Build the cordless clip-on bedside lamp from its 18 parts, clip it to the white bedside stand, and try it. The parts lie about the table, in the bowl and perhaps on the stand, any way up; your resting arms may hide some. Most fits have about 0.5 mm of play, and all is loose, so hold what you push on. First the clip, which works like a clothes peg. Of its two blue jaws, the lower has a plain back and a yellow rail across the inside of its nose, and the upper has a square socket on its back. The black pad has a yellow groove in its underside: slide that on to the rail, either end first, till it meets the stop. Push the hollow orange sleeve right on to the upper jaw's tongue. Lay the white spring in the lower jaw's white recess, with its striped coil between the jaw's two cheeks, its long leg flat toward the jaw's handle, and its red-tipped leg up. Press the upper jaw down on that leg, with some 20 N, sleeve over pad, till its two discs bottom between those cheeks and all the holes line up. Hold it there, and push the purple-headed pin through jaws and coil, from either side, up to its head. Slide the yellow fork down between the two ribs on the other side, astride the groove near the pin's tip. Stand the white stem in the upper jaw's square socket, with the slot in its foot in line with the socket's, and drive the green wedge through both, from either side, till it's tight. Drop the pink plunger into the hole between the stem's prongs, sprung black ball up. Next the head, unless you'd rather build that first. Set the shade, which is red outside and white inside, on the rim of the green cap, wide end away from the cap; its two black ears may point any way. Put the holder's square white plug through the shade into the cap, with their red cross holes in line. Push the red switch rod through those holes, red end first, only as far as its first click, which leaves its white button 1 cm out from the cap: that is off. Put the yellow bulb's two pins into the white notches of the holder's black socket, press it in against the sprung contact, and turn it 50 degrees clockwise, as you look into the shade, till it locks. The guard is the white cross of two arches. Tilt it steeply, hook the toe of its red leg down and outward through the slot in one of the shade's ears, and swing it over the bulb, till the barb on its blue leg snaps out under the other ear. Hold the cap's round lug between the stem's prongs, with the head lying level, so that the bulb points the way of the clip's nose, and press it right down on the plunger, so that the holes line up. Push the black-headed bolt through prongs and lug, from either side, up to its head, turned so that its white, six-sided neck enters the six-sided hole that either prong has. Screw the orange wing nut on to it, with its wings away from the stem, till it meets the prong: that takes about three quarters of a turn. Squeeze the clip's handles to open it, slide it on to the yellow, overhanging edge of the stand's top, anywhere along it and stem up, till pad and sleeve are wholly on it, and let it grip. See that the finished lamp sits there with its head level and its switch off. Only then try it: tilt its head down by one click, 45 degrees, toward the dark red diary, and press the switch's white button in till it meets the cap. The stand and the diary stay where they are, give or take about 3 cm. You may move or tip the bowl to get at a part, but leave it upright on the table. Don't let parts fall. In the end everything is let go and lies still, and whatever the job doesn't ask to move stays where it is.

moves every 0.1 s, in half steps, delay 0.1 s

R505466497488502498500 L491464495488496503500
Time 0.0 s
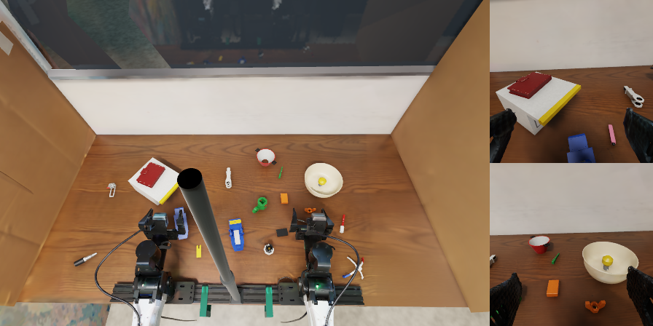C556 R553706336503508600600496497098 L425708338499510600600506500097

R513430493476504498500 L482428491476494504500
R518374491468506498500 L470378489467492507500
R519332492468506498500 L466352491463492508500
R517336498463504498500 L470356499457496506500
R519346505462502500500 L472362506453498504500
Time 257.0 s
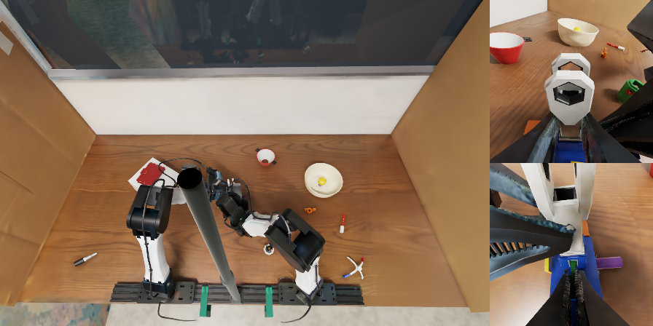C556 R483739363484565574599506516008 L482732372595528515521480404018

R498468537512508510492 L528494430478526482490
R498468537512508510492 L528494430478526482490
R498468537512508510492 L528494430478526482490
R498468537512508510492 L528494430478526482490
R500468536511508509492 L526494429478526482490
R500468536511508509492 L526494429478526482490
R500468536511508509492 L528494430478526482490
R500468536512508510492 L528494430478526482490
R499466540512508510492 L527496424474528482490
R499462540514510511492 L528498420467528481490
R499460543516510513492 L529500416464528481490
R498456544516510513492 L529500413459528480490
R498454547517510514492 L528502414459528480490
R498450550517512514492 L526502416462526480490
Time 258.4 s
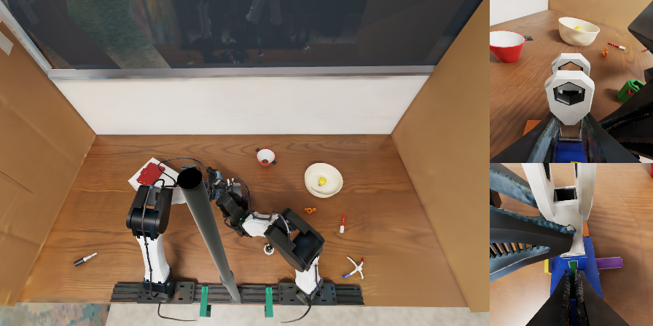C556 R482739364484565575599506516008 L482732372594529515522479405018

R498452547517510514492 L528502417462526480490
R498452547517510514492 L528500417463526478490
R499452546517510514492 L528500417463526478490
R499452546516512513492 L529500416462526480490
R501452544516512513492 L529502413462528480490
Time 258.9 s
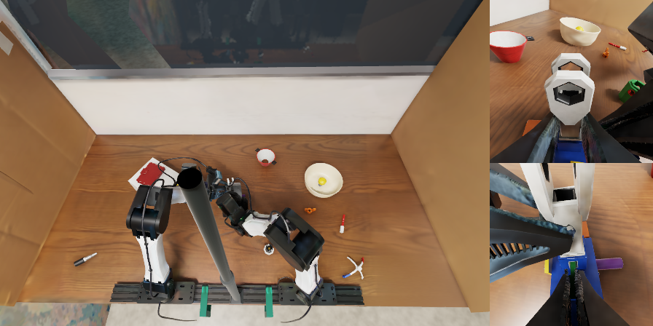C556 R482739364483564575599507516008 L481732373594529516522479405018

R501452544516512513492 L529500416463528478490
R501452544517512511492 L529500416463528478490
R501452544517512511492 L530500414463528478490
R501452544517512511492 L530500414463528478490
R501452544517512511492 L529500416463528478490
R500474523509506508492 L514502454480514489490
R499494504502502501492 L498502496496500499490
R500496503 L499506494497500500490
R499498502502500501492 L498506496496500502490
R500496503502500501517 L498508493
R500498503502500501517 L499506494
R500498500500500500513 L498506496
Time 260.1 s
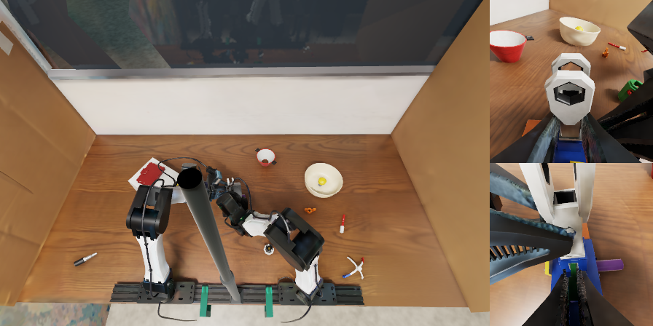C556 R482738365483563576598508515024 L482732372595529514521478405018

R501502496 L495506503
R498502496 L492506504
R501502496 L492506504
R507492462 L493506505
R515482430495496496500 L493506505
R524462416 L493506505
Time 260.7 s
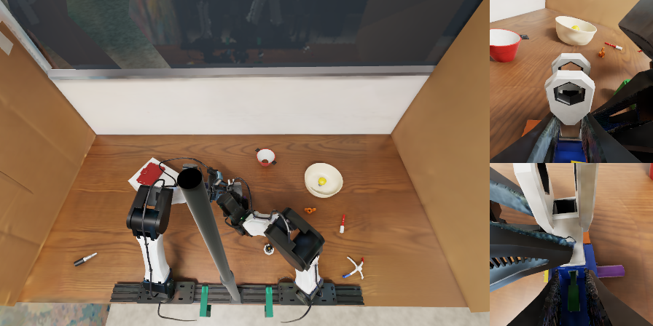C556 R484739362484566574599505516024 L482732371595529513520478405018

R522446418 L493506505
R534444432505504504500 L493506505
R550452440503504503500 L493506505
R554450461502506504500 L496504505
R550442479503506505500 L496506505
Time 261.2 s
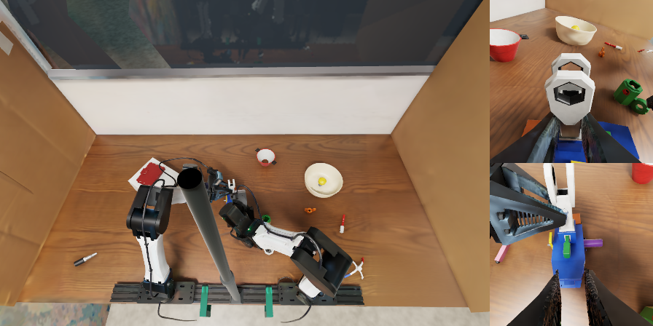C556 R489727349483565574598505518024 L482732371595529513520477405018

R533462488503506505500 L497504503
R522484492502504504500 L497504503
R515504491 L497504503
R515508491 L497504503
R515508491 L499504502
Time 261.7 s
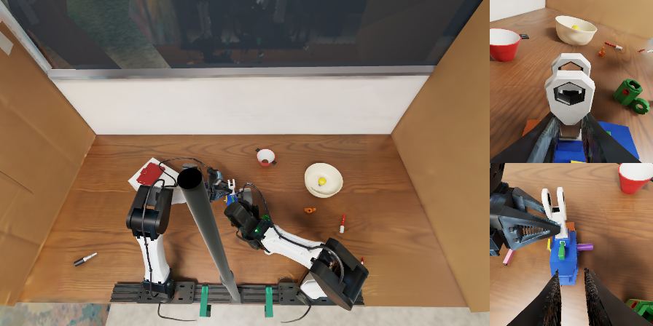C556 R492721349482563575598508517024 L482732371595529513520477405018

R515508491
R512508492
R508506493
R505504497
hold
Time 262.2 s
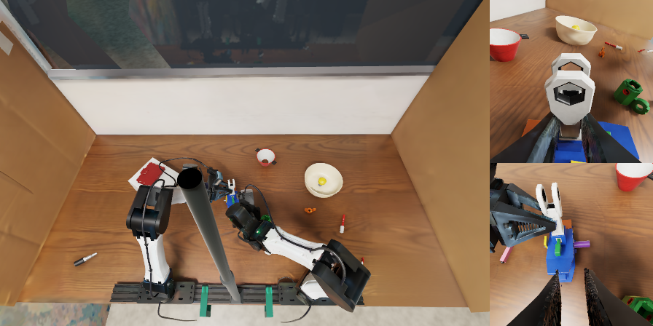C556 R493722348483564575598508516024 L482732371595529513520477405018

hold
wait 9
L491462521510498498490
L484420539518498497490
L477432548515504497490
L472446554516512493490
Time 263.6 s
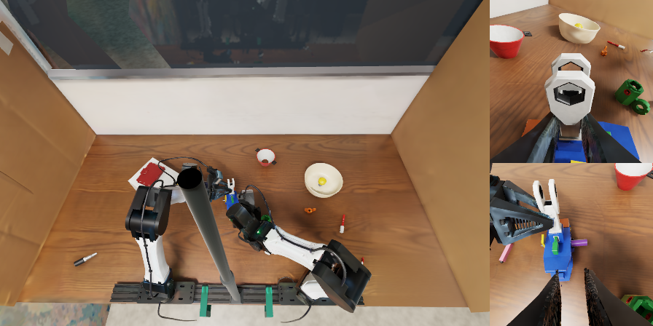C556 R493722348483564575598508516024 L480731373593534515525474407018

L477450551523520488490
L485456542525526484490
L492452532526528480490
L491452534528528478490
L490454535526526477490
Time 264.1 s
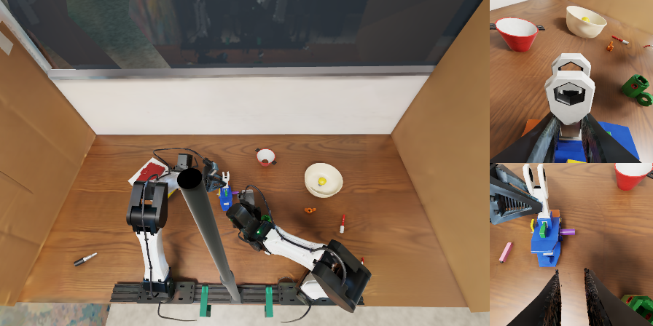C556 R493722348483564575598508516024 L475731380592537508520471406018

L488454537529522477490
L489454540530520478490
L490454538529518477490
L490454541530518475490
L490456541528516474490
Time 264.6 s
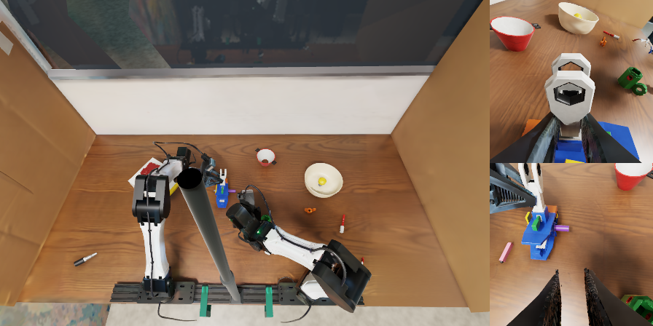C556 R493722348483564575598508516024 L471731383593537498509471405018

L489458542528514474490
L488460544530512475490
L493468541527510476490
L497478536526508474490
L503484528523504475490
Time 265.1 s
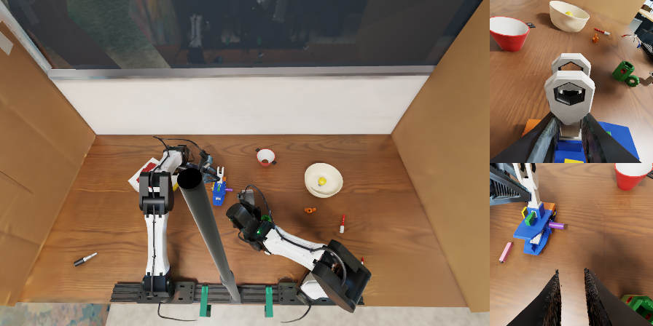C556 R493722348483564575598508516024 L469731385593535489499471404018

L506488525520500478490
L507492523516498480490
L507496521509498482490
L508500519507498482490
L509506518507498482490
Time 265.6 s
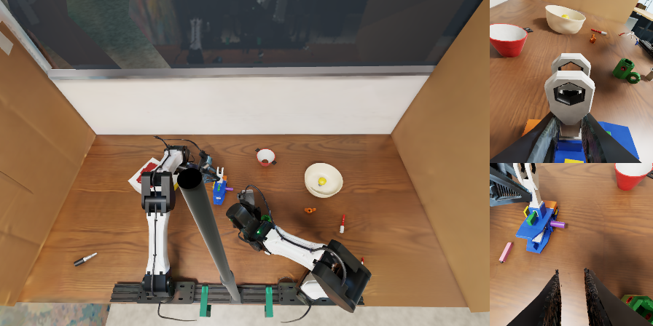C556 R493722348483564575598508516024 L469732386594532488496476403018

L507504516505498484490
L506504515506496487490
L506504515504496488490
L506502512502496488490
L504502511500498490490
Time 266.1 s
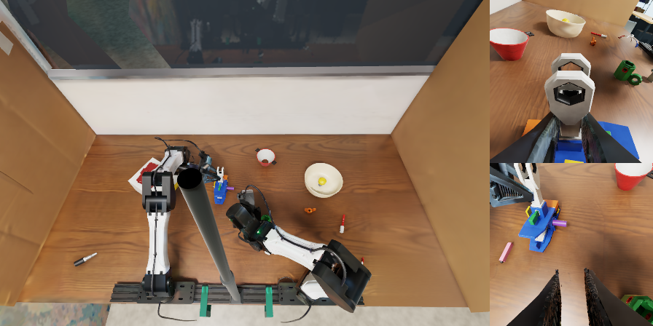C556 R493722348483564575598508516024 L469732386595530489496477403018

L504502511500498490490
L504502511503498490490
L502502507502498494490
L502500504
hold
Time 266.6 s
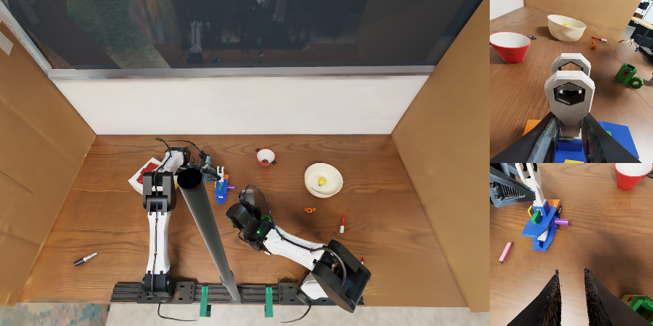C556 R493722348483564575598508516024 L470732387596527490496477403018

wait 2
L500500503501500498523
L500500503501500498523
L500500503503500500517
L500486503
L500478503
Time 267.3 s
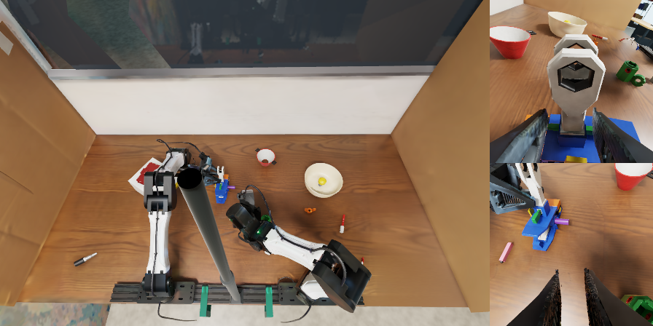C556 R493722348483564575598508516024 L470735387596527490496476403039

L500478500
L473446504504490498500
L445412507507480498500
L431398509506476499500
L431402509503474500500
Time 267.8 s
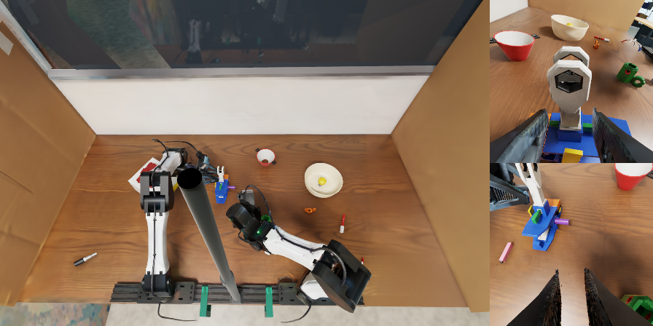C556 R493722348483564575598508516024 L464727388596527497503480402039

L458436497496478502500
L478466485489480504500
L488478473480474509500
L486480466476464514500
L490482448464450522488
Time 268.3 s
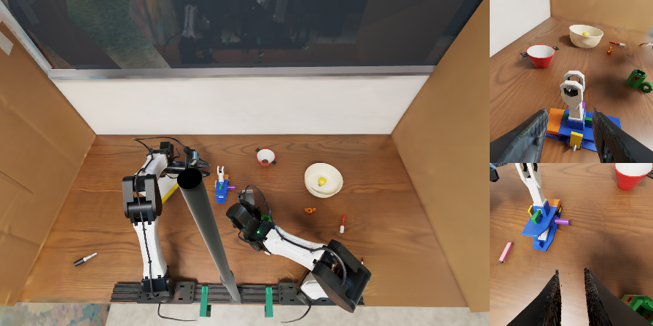C556 R493722348483564575598508516024 L459720388595531511516488402039

L493488438455436528488
L485508429447418534494
L478528426443402539500
L466548427445392543500
L453560434451386548500
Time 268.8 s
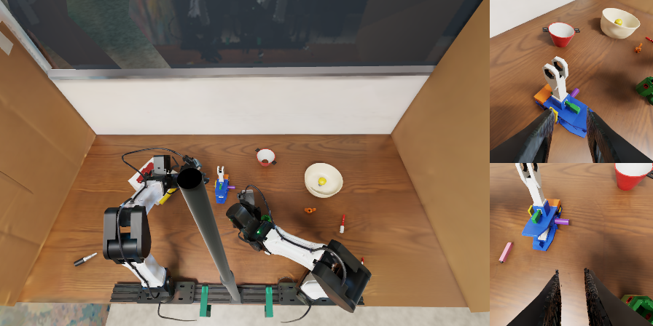C556 R493722348483564575598508516024 L457717373571556543561481423028

L442574441457384550500
L433580443465384554500
L432588451468398549500
L432590461475412544500
L437584480483440530500
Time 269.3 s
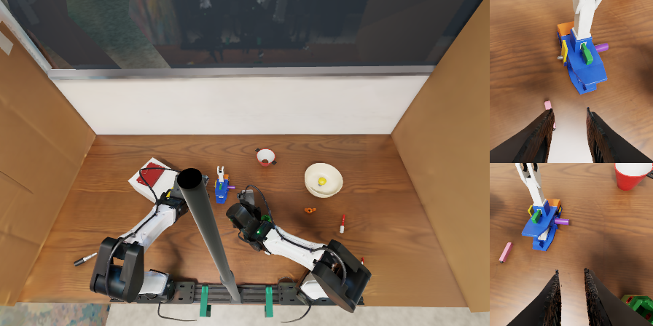C556 R493722348483564575598508516024 L453731360522582553596493472028

L446586490485462522500
L461562494490478512500
L475536493495488509500
L482518493498492506500
L482516493498492506500
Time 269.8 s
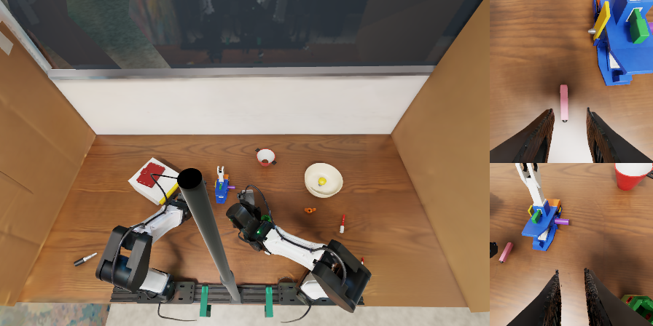C556 R493722348483564575598508516024 L449740360510586551599498484028

L483516492498492506500
L483516492498492506500
L487512494496494505500
L491508498
L496504499
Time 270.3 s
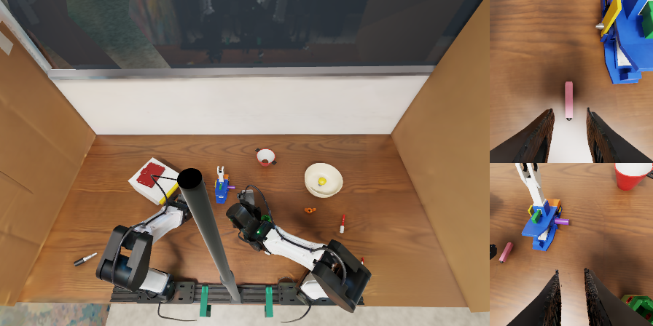C556 R493722348483564575598508516024 L447741359506586550599500487028

hold
hold
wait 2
L498520509499500502500
L498538519500498503500
L499532517
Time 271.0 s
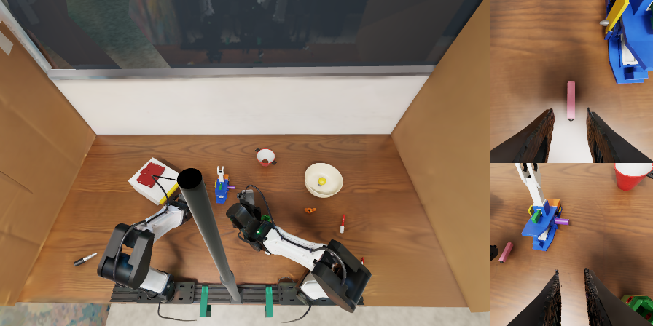C556 R493722348483564575598508516024 L447744360505587549599501488028

L501524521
L505514529506500499500
L508512535507500498500
L508502537508502499500
L506500531507502498500
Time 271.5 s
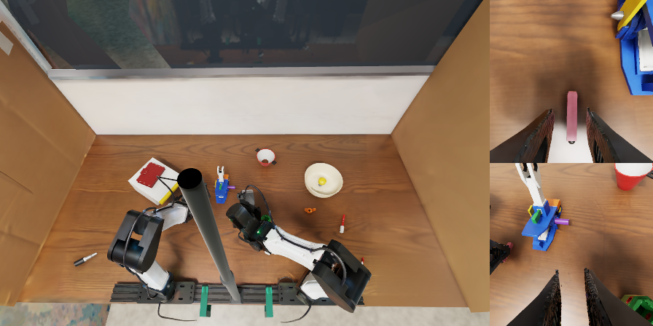C556 R493722348483564575598508516024 L447751363504587549599501489028

L507498526507502498500
L507500521
L506502518504504498500
L506506515
L507504513
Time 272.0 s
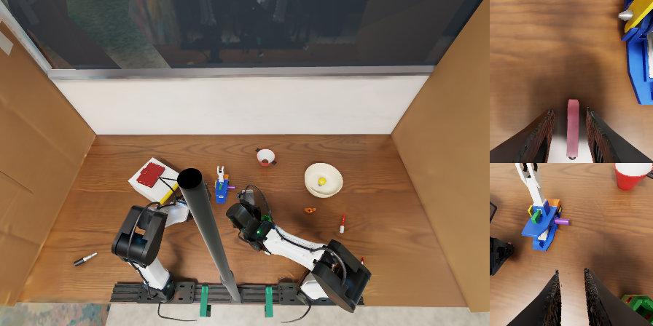C556 R493722348483564575598508516024 L447753364504587549599501490028

L508500512
L507500508
L507500508
L507500508
L505500507
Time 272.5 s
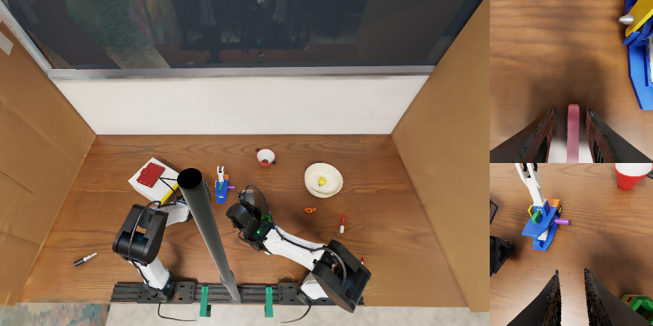C556 R493722348483564575598508516024 L447753365504586550599501489028

L503500505
L503498503
hold
hold
L502498501498500499472
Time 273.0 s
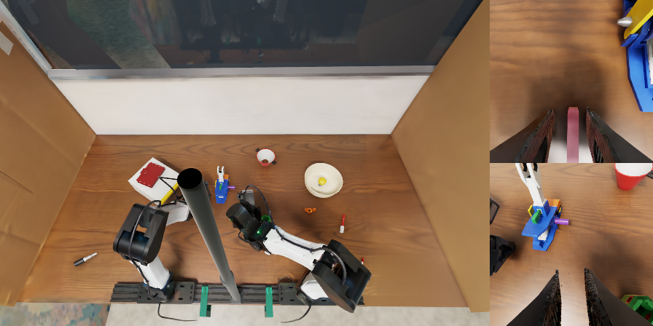C556 R493722348483564575598508516024 L447753366504586551599502488028

L502500501498500499472
L504500498498502499491
L503500497498500499491
L503500497498500499491
hold
hold
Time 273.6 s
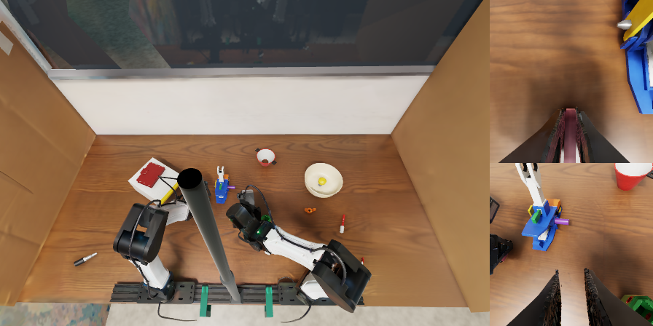C556 R493722348483564575598508516024 L447753366505586551599501488009

hold
hold
R492490509504478495509 L500460500503500500491
R488482518506458492509 L500422503504498498491
R480464522521426483505 L511400509500492487491
R471454517530400475500 L526382531502486476491
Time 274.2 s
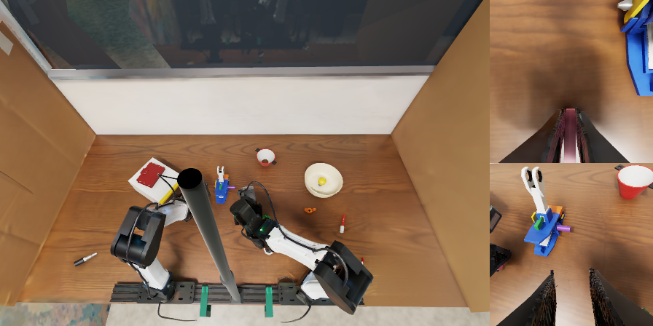C556 R494718352474559576596507527033 L447748363505590543599500488009

R469444506548388466500 L547398530484474456491
R465436495560384464500 L562418522464464440491
R469434481573390461500 L578418521452454426491
R474430472581394460500 L587420519444450417491
R478442464576412463500 L594412517441448414491
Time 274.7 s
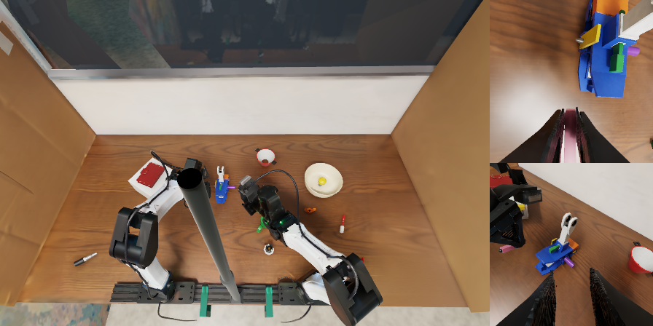C556 R494703358441538571566471570033 L458732365529594520594468514009

R479452462566426469500 L598406515439448410491
R463480473545446479500 L600404513436448410491
R452498490526462487500 L598402509432448409491
R458514495509474492500 L589410507438456417491
R470514496502482494500 L580416503444464427491
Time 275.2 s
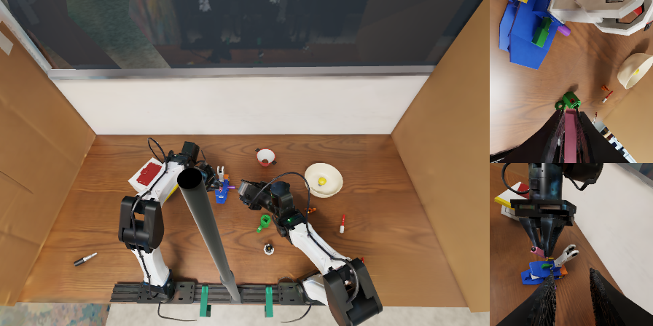C556 R492698357427529562540445573033 L475716367571570503556441559009

R475494493506486499500 L552440503462476452491
R477488494504488501500 L530464498474486472491
R478490495504488501500 L515482497486494486491
R479492494503488500500 L508490499493498492491
R483490496503492503500 L506494499
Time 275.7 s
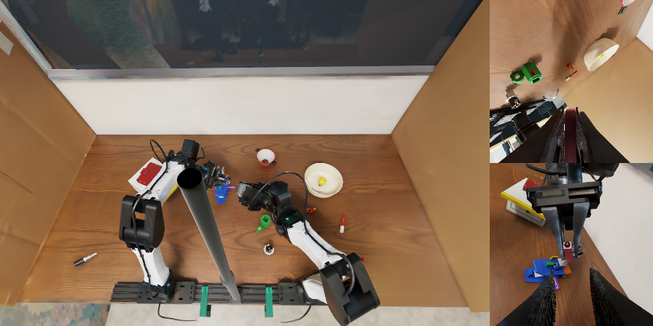C556 R490699356425529559536443574033 L481709368584555501537443573009

R487484500503494503500 L504498501
R493488502
R497492503
hold
hold
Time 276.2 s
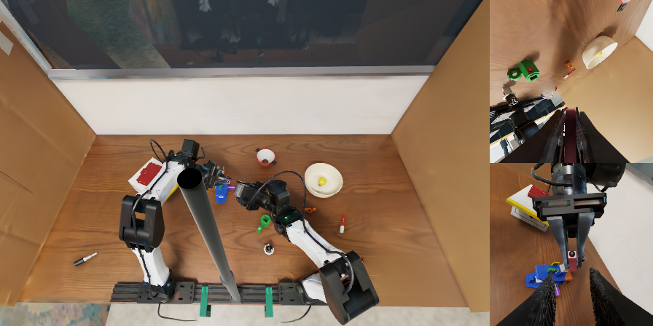C556 R488697356423527557535443574033 L482708368584554501536442574009

hold
R488508511
R477512520
R471516523
R477510522
R491504518502506501500
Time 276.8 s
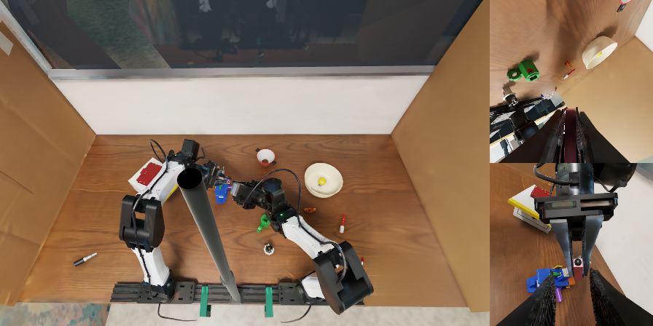C556 R484700358421528555533443575033 L482708368584554501536442574009

R493502518502508501500
R493502515502506501500
R492504517499506502500
R492502517499506502500
R491502518499506502500
